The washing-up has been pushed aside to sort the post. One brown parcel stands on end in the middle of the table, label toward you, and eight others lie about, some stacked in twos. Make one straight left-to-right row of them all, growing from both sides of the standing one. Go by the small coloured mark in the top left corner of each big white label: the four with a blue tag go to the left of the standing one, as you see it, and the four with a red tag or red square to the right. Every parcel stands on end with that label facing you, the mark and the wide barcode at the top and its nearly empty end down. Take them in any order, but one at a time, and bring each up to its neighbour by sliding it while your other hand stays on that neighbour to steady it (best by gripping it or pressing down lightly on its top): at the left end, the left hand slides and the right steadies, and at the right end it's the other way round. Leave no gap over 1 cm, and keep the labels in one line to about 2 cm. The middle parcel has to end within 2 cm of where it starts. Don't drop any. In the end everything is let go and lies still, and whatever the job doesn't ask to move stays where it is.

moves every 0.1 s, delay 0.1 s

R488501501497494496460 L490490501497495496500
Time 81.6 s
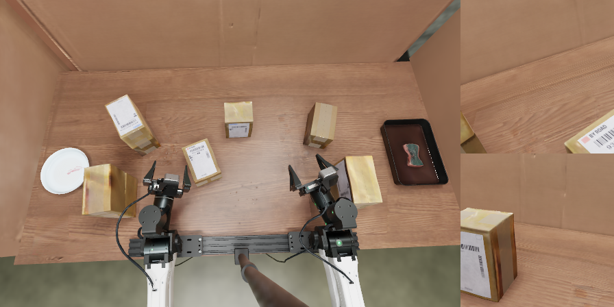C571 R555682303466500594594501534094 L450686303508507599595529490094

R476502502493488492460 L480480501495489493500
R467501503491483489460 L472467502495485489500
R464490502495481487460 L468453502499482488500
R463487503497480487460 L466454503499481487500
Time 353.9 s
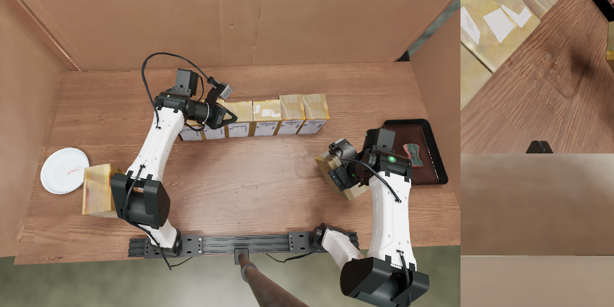C571 R590694297508597525583480552078 L500674334585553507543439434000

R479496508512476501490 L487497485500505488500
R478497508512476501490 L494498489501504492500
R477498506513476501490 L499498491501503494500
R476499506513476501490 L499499493501502495500
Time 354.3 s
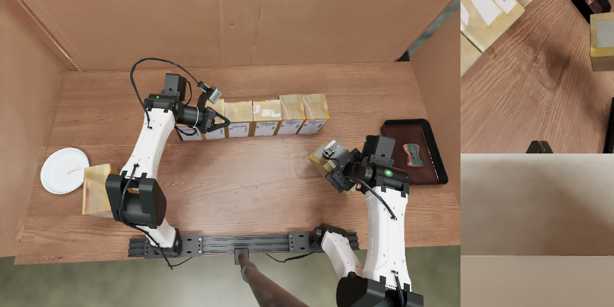C571 R585691299502591541570470565078 L497673332588547504537436433000

R476499505513476501490 L499499494500501496500
R475500506513475501490 L498500495500501497500
R475502505513475501490 L498501497
R475503504513475501490 L498501498
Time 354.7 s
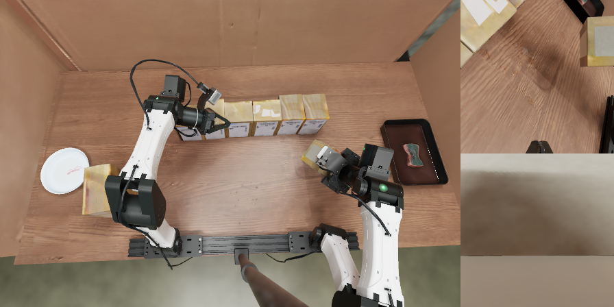C571 R579690301493583555554457573078 L497672331589545503535435432000

R475503502513475500490
R475504502514476500490
R475504501514476500490
R476505500514476500490
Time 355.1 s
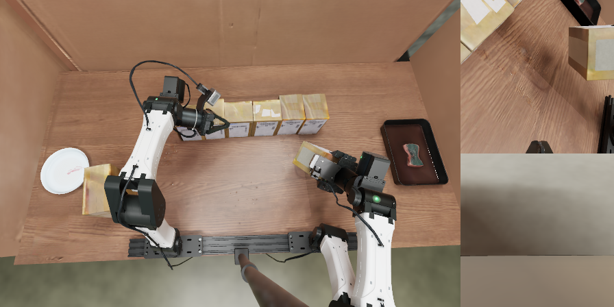C571 R573691302481574565536444575078 L497673331590544503534435432000

R476506500514476500490
R475506500515476500490
R477505499514478501490
R480504498512481501490
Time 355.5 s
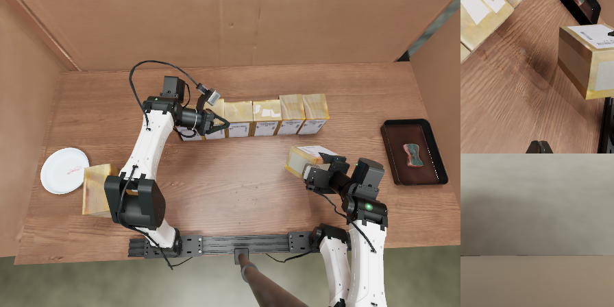C571 R566693303467563570518432571078 L497673331590544503534435432000

R483503498510483502490
R488502499507488502490
R489502499506489502490
R489502499507489503490
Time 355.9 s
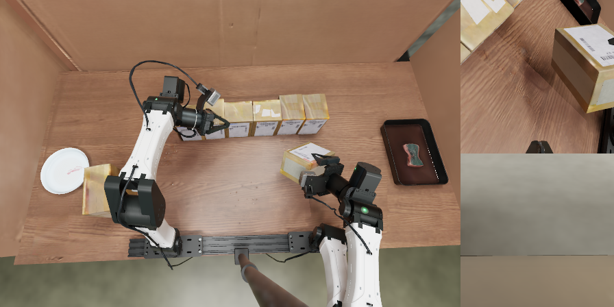C571 R563693303458557571509425565078 L497673331590544503534435432000

R488503498507488503490
R488503497507488503490
R491502498505491503490
R494501498502494503490
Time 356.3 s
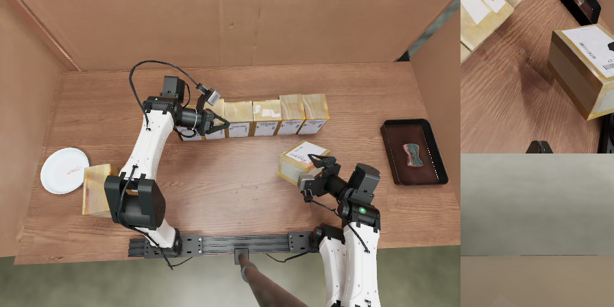C571 R560693303451551571503420560078 L497673331590544503534435432000

R496501499501497503490
R497502499500498503490
R498502499499498503490
R498502499
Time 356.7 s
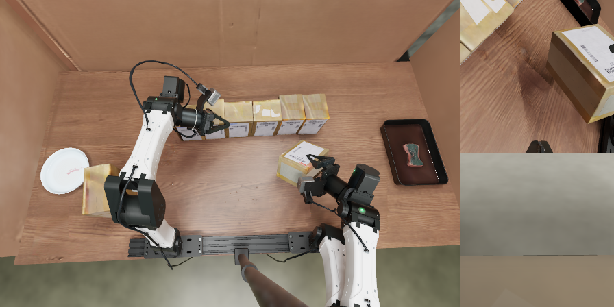C571 R559693302449550570502419559078 L497673331590544503534435432000

R498502500
hold
hold
hold
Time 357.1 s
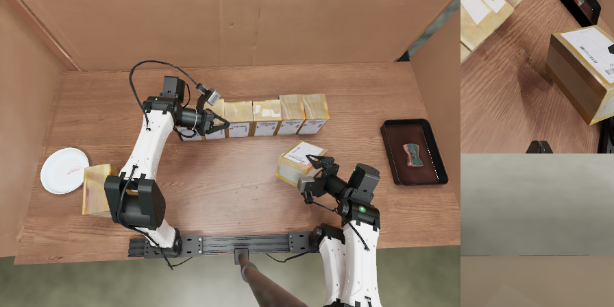C571 R559693302447549569503420560078 L497673331590544503534435432000

hold
hold
R508500504501506505490
R516499508502510512490
R521499509501514517490
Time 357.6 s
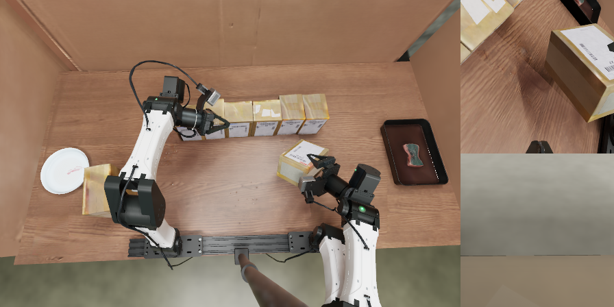C571 R562693304450545574508418556078 L497673331590544503534435432000

R521499509499514521490
R522499508497514523490
R523499508496515524490
R524499508496515524490
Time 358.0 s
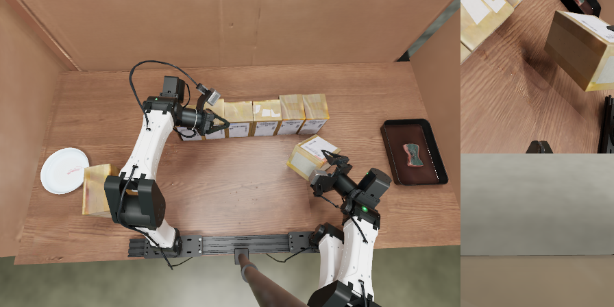C571 R572693308456535583532420550078 L497673331590544503534435432000

R526499507495515525490
R528500507494515526490
R529500506495515526490
R529500506495515526490
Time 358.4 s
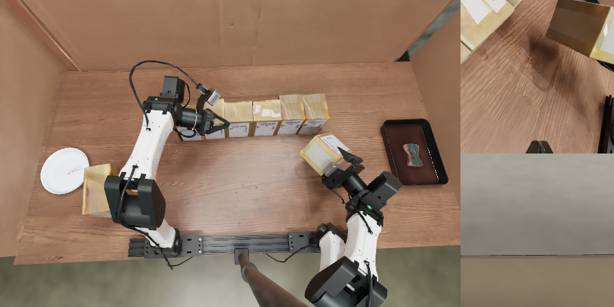C571 R583693311465527590556430543078 L497673331590544503534435432000

R530500506495514526490
R530502506494514526490
R530503507493515526490
R530502508494515525490
